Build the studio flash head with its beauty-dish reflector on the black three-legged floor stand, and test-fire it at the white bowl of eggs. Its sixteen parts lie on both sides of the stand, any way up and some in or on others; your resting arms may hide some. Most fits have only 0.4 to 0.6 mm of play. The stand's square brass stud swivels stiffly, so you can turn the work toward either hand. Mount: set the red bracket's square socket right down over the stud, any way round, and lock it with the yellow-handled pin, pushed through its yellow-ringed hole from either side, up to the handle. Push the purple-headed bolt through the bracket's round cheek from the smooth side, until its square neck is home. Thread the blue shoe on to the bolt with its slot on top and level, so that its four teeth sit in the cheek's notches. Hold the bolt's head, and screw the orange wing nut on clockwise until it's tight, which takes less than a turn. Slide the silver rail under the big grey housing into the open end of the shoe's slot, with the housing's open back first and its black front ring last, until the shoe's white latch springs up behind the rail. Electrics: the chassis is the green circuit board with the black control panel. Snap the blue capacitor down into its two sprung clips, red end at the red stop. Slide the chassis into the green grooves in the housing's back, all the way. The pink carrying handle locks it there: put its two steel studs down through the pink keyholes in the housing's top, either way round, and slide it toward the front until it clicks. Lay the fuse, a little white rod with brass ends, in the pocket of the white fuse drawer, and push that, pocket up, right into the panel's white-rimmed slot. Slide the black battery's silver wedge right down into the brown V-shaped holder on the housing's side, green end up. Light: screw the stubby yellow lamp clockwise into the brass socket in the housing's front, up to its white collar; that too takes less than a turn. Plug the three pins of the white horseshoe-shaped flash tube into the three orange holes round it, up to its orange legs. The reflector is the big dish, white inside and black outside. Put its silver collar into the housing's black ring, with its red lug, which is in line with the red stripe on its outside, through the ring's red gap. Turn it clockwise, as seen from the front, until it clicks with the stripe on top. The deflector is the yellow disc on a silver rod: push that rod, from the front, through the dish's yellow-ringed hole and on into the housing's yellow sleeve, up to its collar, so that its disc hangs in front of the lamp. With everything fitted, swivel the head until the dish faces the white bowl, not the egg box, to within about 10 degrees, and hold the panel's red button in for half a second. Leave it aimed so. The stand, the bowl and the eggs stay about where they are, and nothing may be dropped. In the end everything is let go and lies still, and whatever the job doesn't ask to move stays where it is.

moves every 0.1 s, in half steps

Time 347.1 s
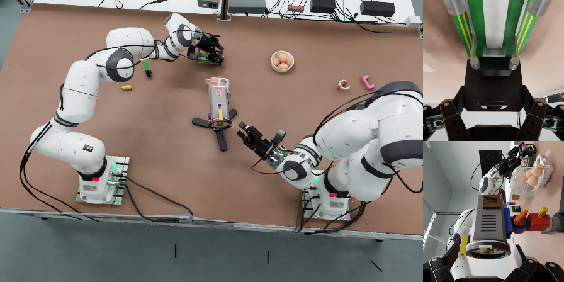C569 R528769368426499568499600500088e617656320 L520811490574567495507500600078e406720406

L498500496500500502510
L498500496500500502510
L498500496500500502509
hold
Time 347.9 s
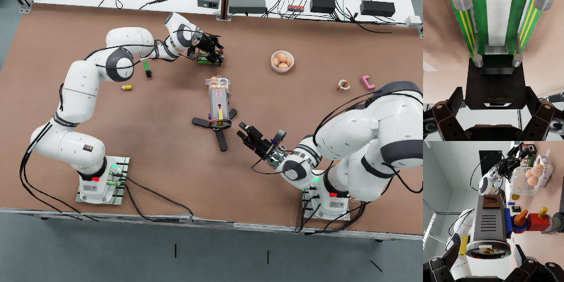C569 R528769368426499568499600500088e617656320 L520811489574567494508500600088e406719406

L496504502
L498504502
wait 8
L490490500
L478478503
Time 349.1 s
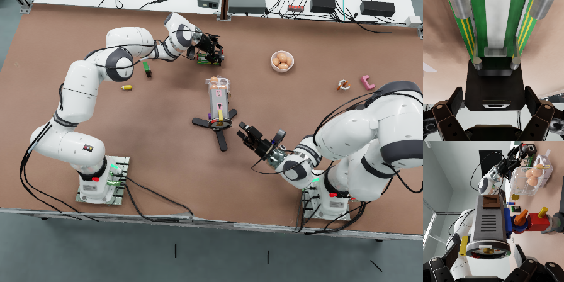C569 R528769368426499568499600500088e617656320 L519811490574568495507499600088e405719406

L466466501502502502500
L456458502502504502500
L442450498512516510465
L434448495523526515465
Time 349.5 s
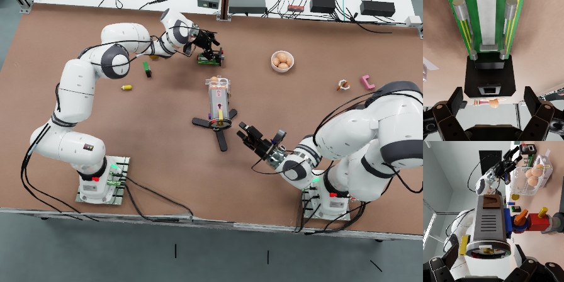C569 R528769368426499568499600500088e617656320 L513806492571570497509496599080e403713406

L423442489529536519465
L417438485531540521481
L409436484531544523500
L403436482531544523500
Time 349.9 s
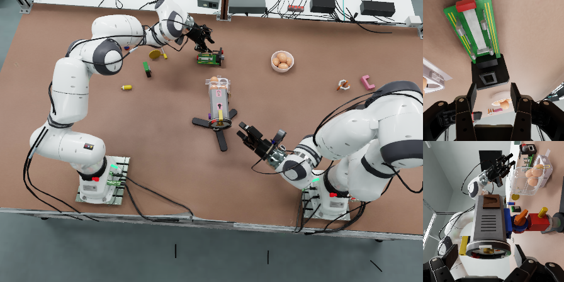C569 R528769368426499568499600500088e617656320 L502797493563578498526481595053e399702403

L397434482529546525500
L393432480527548525500
L389430481525548525500
L387428481525550523500
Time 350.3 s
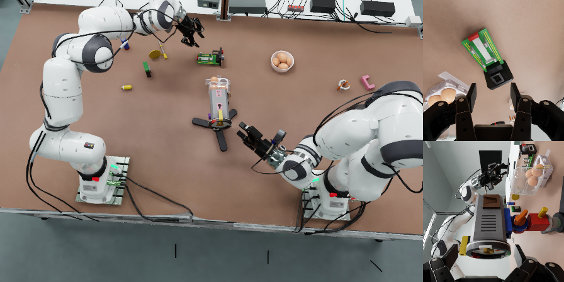C569 R528769368426499568499600500088e617656320 L487787494551586498548473583053e394690398

L383426481523550523500
L383426481523550523500
L381424481521552525500
L381422481519552525500
